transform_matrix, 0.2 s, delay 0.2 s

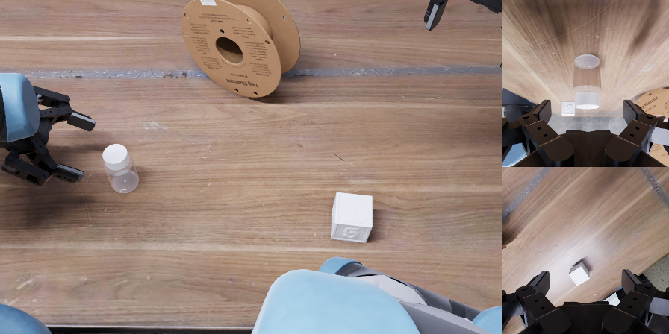R 331 -240 310, 2 2 -100, -64 -77 -2, 85. L 336 252 90, 0 -82 -57, 100 0 0, 85. Camera -122 -1 722, 56 1 -83, 1 -100 0
right matrix: 0.771 -0.637 0.015 0.331 -0.637 -0.771 0.017 -0.240 0.001 -0.023 -1.000 0.310; gripper: 0.085
left matrix: 0.001 1.000 -0.003 0.336 0.572 -0.003 -0.820 0.252 -0.820 -0.001 -0.572 0.090; gripper: 0.085

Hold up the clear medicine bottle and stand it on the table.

right matrix: 0.771 -0.637 0.015 0.331 -0.637 -0.771 0.017 -0.240 0.001 -0.023 -1.000 0.309; gripper: 0.062
left matrix: 0.003 1.000 -0.002 0.336 0.572 -0.004 -0.820 0.235 -0.820 0.001 -0.572 0.063; gripper: 0.074
